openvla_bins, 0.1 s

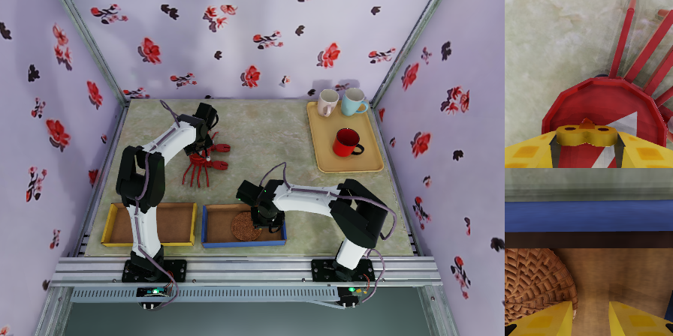R 43 197 960, -4 51 86, 100 -2 5, 24. L -218 -80 1054, -26 14 96, 87 -39 29, 36. Camera 949, 1 -51 -86

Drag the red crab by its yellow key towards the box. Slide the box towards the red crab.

128 128 128 128 128 128 48 137 133 125 128 128 128 71
